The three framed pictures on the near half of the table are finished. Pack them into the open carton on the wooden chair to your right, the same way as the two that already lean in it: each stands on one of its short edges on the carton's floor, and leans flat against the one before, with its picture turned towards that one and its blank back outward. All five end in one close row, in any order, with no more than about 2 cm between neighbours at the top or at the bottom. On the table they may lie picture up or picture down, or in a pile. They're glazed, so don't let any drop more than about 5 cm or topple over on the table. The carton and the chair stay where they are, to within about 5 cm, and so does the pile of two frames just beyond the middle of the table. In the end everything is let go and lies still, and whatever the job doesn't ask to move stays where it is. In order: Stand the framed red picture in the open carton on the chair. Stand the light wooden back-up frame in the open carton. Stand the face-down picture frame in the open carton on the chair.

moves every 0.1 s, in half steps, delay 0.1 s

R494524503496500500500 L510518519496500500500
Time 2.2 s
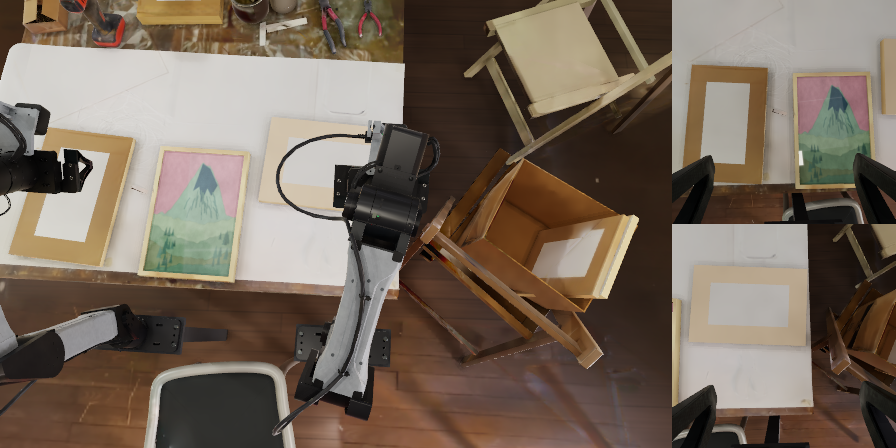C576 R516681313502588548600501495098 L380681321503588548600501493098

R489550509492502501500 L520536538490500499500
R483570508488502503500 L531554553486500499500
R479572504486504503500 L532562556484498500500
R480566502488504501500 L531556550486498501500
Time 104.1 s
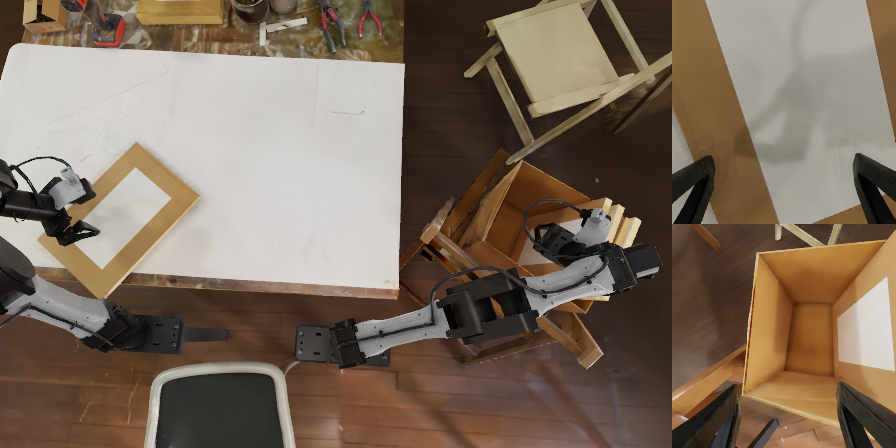C576 R615743304497580560587532462067 L354750316535593511556489418098

R360522586517498572505 L465454474520482502500
R371522577517498566500 L474454483520486500500
R369524581517498570500 L472454481522486502500
R378528566513500568500 L481454494522490502500
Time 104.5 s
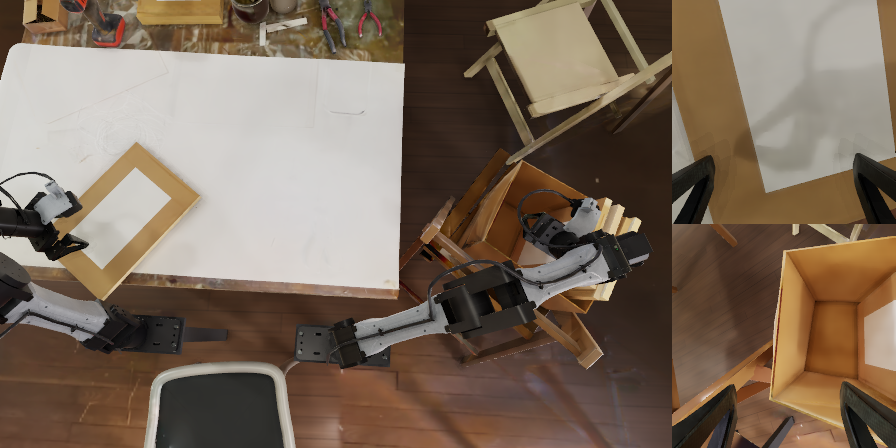C576 R608742310489578562585540465071 L348750308533594513562489422098

R370532571513500572505 L472454481520486504500
R363538578512498576505 L465456472520482504500
R372538569510500573500 L474456483520486504500
R368544571510500577500 L470458479519486506500
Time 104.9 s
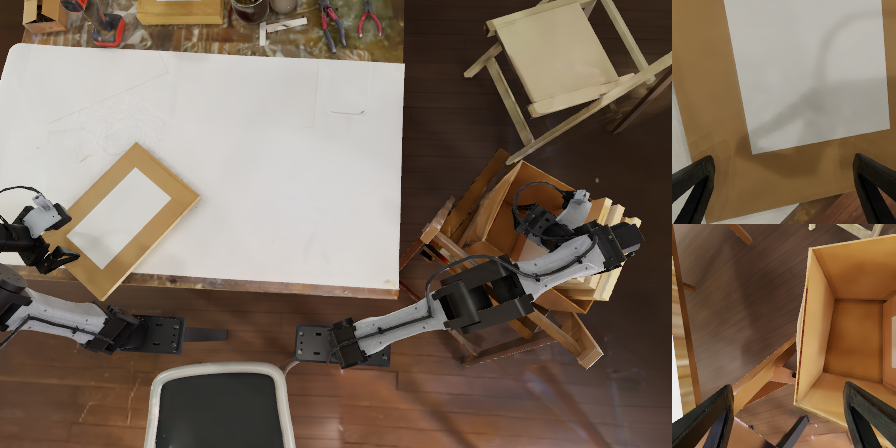C576 R602741315481575563582548468076 L343750300530594516568490427098

R381540558509502571500 L481458494520490504500
R370540565508502577500 L470458479519484506500
R358542571505500583500 L465460468519482508500
R367542564504500579500 L472458481519486508500
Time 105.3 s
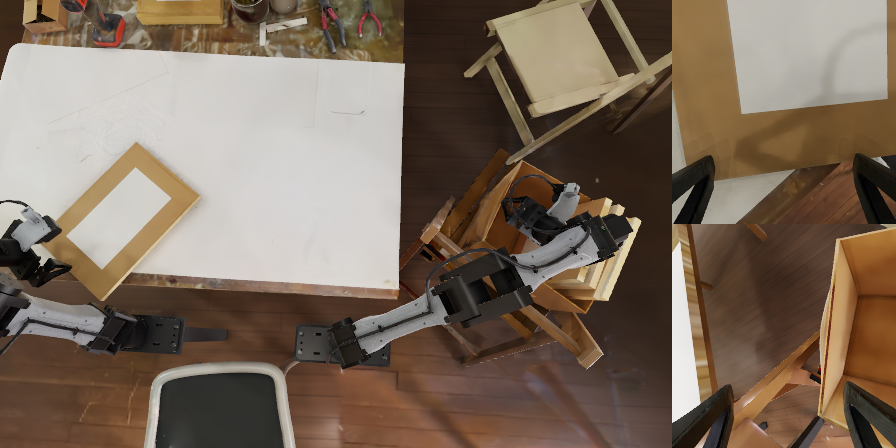C576 R597743319472572564578556471076 L339751293529594518572491431098

R367540564504500579500 L470460483519486510500
R362534566503502583500 L480482500519490508500
R351532575505500589500 L485506508519492508500
R367530564502502581500 L492500521519496506500
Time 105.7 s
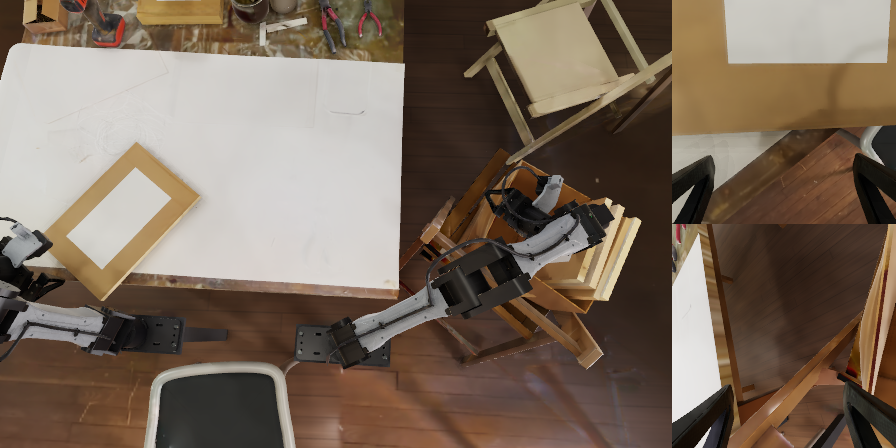C576 R588746325460566563570567474076 L335753286526595519576493435098

R381524558502504575500 L496496522518496502500
R386516552500506572500 L493498525518494502500
R380518554500504576500 L491502525518494502500
R374524555496502578500 L495500526516494500500
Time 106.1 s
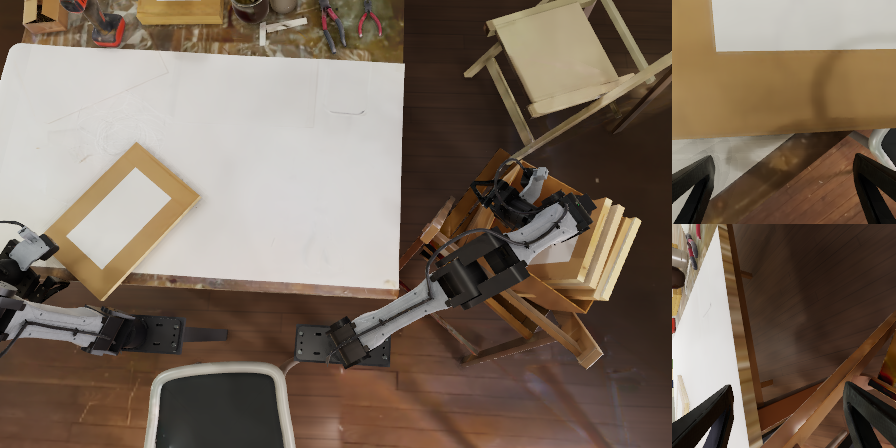C576 R580747331451560563563575478076 L335757286524595520575494434098

R382524552496504576500 L493496525516492500500
R403514540495506566500 L493492525516492502500
R410508535495508564500 L497494524514492499500
R412508533493508564500 L500496520512492497500
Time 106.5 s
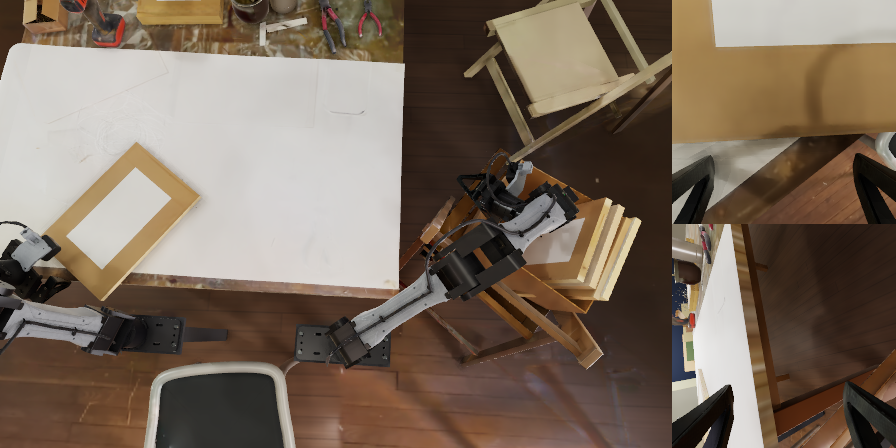C576 R574750335443554562555581480076 L334759287523595522575497434098

R408510535493506564500 L502498518512492497500
R408514535491506563500 L502500518510492497500
R410514533492506561500 L504502517511492495500
R412512533492508561500 L503504514509492495500
